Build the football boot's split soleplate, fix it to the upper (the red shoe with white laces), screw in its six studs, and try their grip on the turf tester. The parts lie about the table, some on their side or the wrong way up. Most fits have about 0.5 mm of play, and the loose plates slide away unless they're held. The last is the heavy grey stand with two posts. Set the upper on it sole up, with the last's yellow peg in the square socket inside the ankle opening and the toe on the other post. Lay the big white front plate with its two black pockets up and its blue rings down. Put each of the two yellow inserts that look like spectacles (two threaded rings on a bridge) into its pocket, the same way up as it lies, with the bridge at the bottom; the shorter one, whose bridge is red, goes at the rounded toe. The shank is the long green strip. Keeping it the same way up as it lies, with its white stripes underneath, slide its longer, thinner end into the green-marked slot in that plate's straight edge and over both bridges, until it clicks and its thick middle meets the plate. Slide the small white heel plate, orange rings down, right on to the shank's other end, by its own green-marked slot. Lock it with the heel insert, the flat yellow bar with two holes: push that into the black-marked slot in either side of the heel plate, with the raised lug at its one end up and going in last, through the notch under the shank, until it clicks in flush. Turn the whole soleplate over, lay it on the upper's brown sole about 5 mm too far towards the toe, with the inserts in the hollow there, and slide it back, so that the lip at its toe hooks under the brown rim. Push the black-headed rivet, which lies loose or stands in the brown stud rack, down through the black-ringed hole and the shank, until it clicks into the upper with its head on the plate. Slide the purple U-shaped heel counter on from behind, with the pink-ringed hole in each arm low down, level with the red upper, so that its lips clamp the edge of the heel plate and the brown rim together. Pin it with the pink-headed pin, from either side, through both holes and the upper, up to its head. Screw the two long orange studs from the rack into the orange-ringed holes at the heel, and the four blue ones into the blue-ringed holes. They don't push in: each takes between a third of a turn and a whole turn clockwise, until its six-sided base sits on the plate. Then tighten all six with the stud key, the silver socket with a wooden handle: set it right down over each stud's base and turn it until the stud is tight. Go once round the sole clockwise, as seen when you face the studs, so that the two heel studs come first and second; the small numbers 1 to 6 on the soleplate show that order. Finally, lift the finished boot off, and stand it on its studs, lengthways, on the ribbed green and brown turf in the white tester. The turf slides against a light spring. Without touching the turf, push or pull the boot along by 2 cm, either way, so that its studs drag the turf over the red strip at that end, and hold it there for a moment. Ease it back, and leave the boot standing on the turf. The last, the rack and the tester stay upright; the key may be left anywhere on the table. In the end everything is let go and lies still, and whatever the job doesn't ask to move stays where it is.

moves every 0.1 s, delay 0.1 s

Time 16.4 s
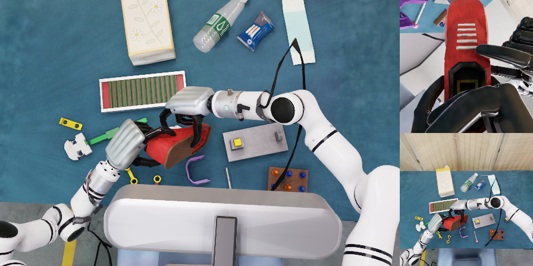C579 R487736293464550421419525553072e572671255 L480733287596514478526438574055e402696234

R501495505
R502495506
R502495506
R500496504
R501496504
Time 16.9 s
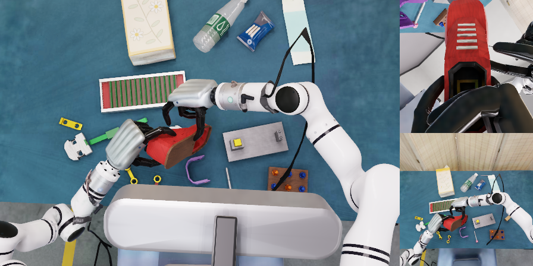C579 R489733296464550421419525553072e571670255 L480733287596514478526437574055e402696234

R501496505
R501496505
R499497502
R499498499
hold
